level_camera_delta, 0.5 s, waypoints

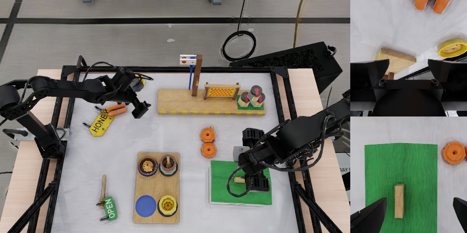R 216 798 211, -26 97 2, 5 0 100, 67. L -120 938 523, 54 77 34, -53 0 85, 79. Camera 1000, 1 90 43, 100 -1 0

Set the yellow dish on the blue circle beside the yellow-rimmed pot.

R500500500500500499501 L444510580507471492501
